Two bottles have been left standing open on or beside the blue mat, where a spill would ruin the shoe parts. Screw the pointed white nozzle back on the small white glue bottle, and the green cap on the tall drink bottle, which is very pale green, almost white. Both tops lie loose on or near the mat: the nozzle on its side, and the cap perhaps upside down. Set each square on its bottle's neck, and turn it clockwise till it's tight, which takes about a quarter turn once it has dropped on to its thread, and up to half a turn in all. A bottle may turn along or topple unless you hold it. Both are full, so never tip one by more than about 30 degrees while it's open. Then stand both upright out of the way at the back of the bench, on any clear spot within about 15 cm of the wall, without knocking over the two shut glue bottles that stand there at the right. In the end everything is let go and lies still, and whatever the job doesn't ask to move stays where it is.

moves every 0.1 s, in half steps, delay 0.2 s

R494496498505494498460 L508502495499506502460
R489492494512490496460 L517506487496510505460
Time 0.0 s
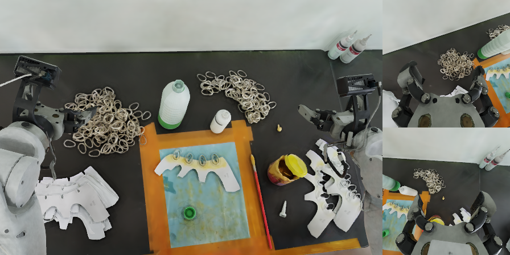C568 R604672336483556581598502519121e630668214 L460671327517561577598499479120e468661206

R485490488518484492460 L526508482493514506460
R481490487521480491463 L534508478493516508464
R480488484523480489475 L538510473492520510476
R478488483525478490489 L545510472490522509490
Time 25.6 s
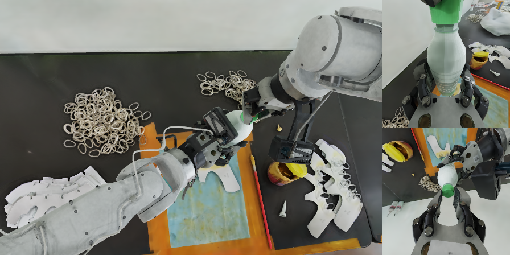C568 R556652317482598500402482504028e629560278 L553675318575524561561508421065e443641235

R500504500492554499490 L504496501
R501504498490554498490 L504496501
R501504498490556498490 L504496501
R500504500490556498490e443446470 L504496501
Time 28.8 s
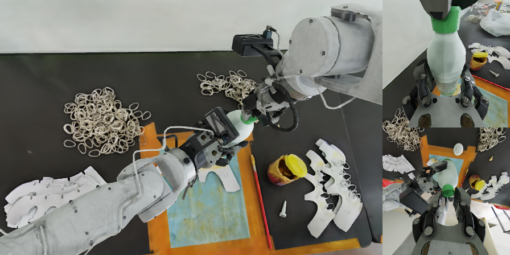C568 R553653314484599499597515519028e611547269 L553674318576523561561508421065e443641236

R496504499493534502490
R499504497497506501490
R499502497
R499502497
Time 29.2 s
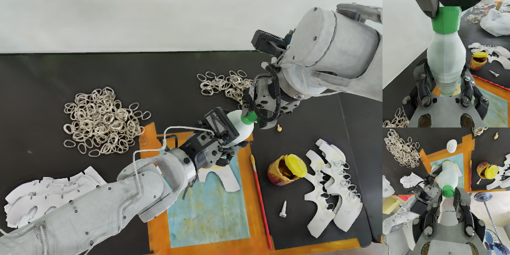C568 R553652315484599499598515486028e615549271 L553674318576523561561508421065e443641236

R499504497
R499504497
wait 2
R499502497499500502519
R499502497499500502519
R499502497500500500514
L498506499
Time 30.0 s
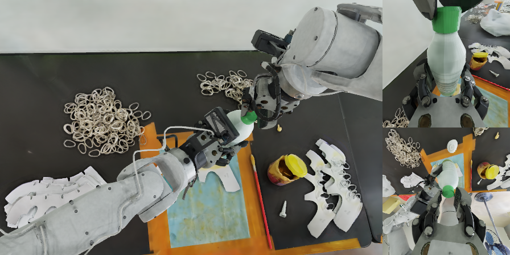C568 R553653315484599499598516486037e615549271 L553674318576523561561508421065e443641236

L498506499
L498506499
L498504499
R507488498500492500500
R516478497500482500500
R522478498500476500500
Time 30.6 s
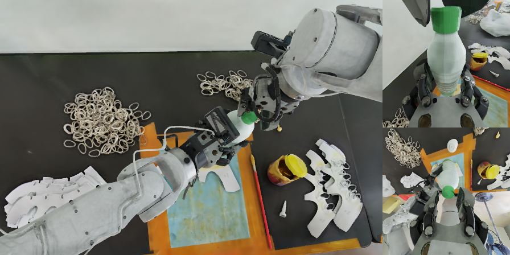C568 R553653314484599499598516487045e615549271 L553674318576523561561508421065e443641236

R525486494501472498500
R526498486501468498500 L492502505
R527506484501466498500 L483502511500496500490
R527512480501466498500 L472500513503492499490
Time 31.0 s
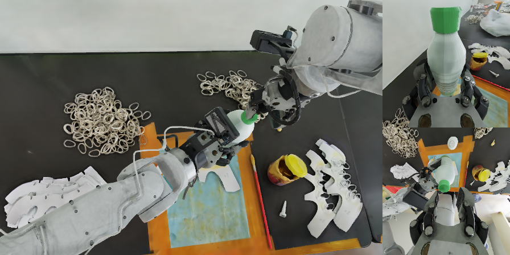C568 R556650312485599496598516507045e617547269 L553674318576523561561508421065e442641235

R525516477501466498500e522506504 L468498512501492498490
R524520475499466497500e523510506 L464502506501492498490
R517524472498464499500 L461498503501490496490
R516528469500464500500 L457502501501488498490
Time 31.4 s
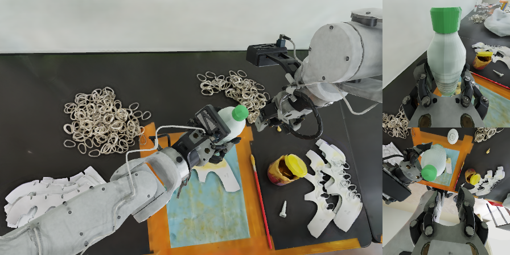C568 R562652308488599494594514533045e620547269 L548675320573522565565508424065e441640234

R518528468500464500500 L453504500501488498490
R520530469501466498480 L453504506501488496490
R518532468501466498480 L451508512501486496490
R516534468500464500488e516514510 L453510519501486498490
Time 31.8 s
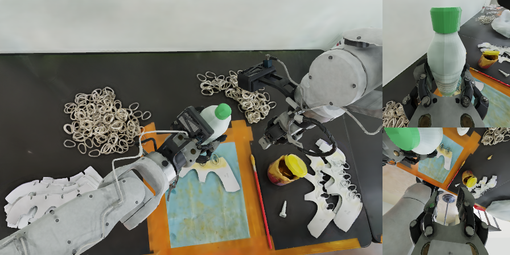C568 R565657302490599491581514557042e622548270 L539675320568520571571507430065e438638230

R518534468500466500500e517516511 L455510524501488498490
R512534466500466500500 L457506531501490498490
R512534466502464501500 L457508535501488498490e503508491
R512536466502464501500 L461508537503490499490e509512493
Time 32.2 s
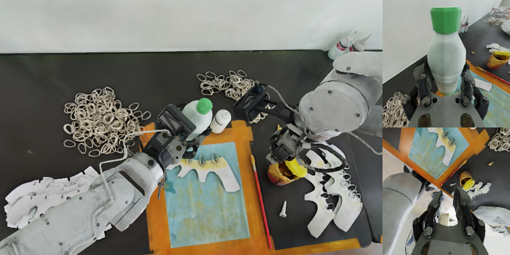C568 R569664296493599490563512576027e624550271 L530677324562518577577506437065e437638227

R517538466501464498500 L467506537501490496490
R517536466501464498500 L468506539501490496490
R517536466500466500500e508516514 L470504542503490499490
R516536468502466501500e510520514 L470502542503492499490
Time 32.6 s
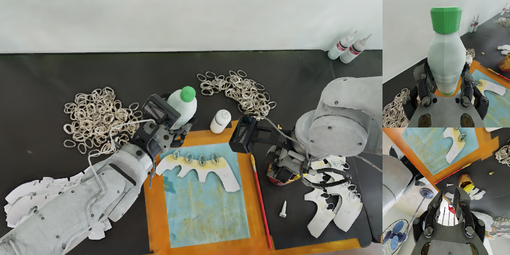C568 R572671289495599490540511591027e624551272 L522679331556517581582505443065e438639227

R512536466502464501500 L471498545501492496490
R514536467500464500500 L471500545501490498490
R518536468500464500500 L471498545503492499490
R519536471502466501500 L471498545503492497490
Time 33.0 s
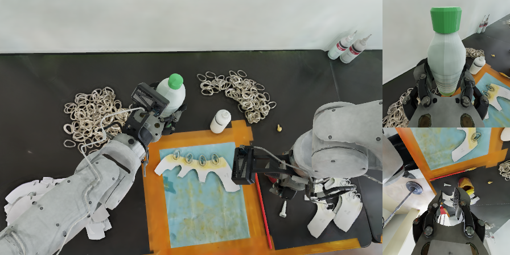C568 R575678284497600492515509599027e624554274 L516681339551517584585504448065e439641229

R519536471502466501500 L470498547503490497490
R520536473501464498500e503522516 L473498545501492498490
R520534473501464498500e505524517 L471498545501492498490
R520534475502466501500 L468496546503492497490
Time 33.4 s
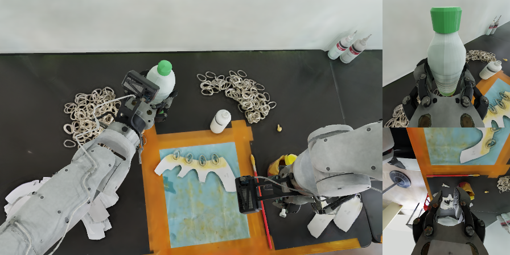C568 R579685279498600494488506599027e623556277 L510682347546516588588504453065e442642231

R524534477502466501500 L471496545503492497490
R526532482500466500500 L468496546503490499490
R525532484500464500500 L469496544503490499490e520512514
R526532486503464499500 L467496543501492496490e520512514
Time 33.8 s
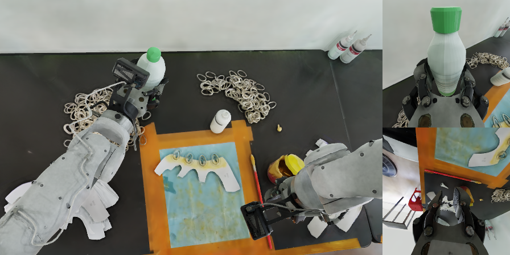C568 R583692276499600495462504592027e623560279 L504683356541515590591503458065e445643235

R528532487501466498500 L466500541501492496490
R529530491500466500500e507522511 L462500539503490499490
R532530495502464501500e511522510 L464498540503490497490
R533530497502466501500 L463502537501490496490
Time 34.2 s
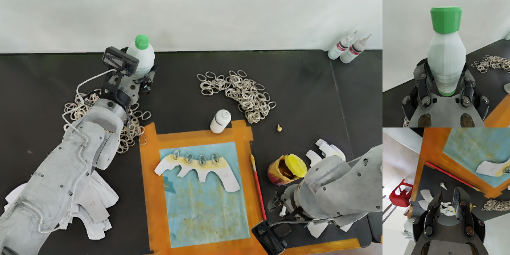C568 R588698274499600497438502579027e621563281 L497684363535514593593502464065e448645238

R534528500501466498500 L462506535501488496490
R523518502501482498500 L477500521503494499490
R521516506501484498500 L484510513503496499490
R523520508503476499500 L485518512501494498490
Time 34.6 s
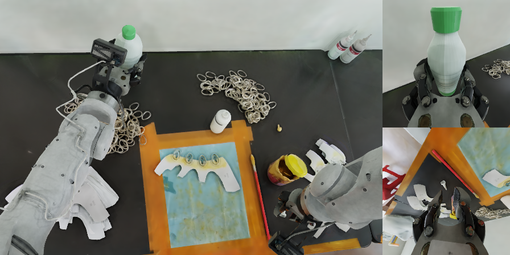C568 R593703275499600498421500561027e622567283 L490686370529513595596501471065e452646241

R524520509503478499500 L486522510
R519518505501484498500e504512506 L493508506
R517516506501488498500 L498502506
R513514505500490500500 L503502503
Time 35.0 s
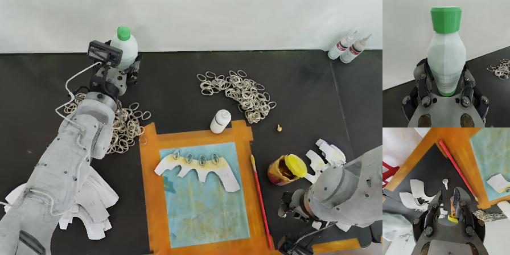C568 R597707276499600500413499549027e621568284 L488690371526513596596500474065e454647242

R511512506500490500500 L503502503
R511512506501492498500 L502504501
R511514506501492498500 L502506501
R509512503500492500500 L502506501
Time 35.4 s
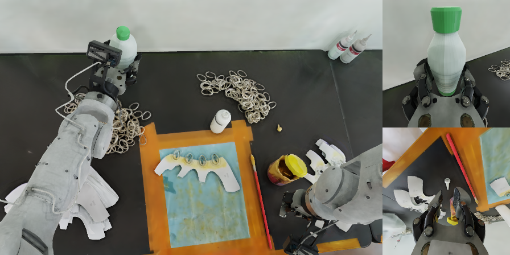C568 R599709278499600500409499542027e621570285 L487690372526512596597500474065e455647243

R508506503 L503506499
R506502502 L501506498
R504502501 L501506498
L501506498
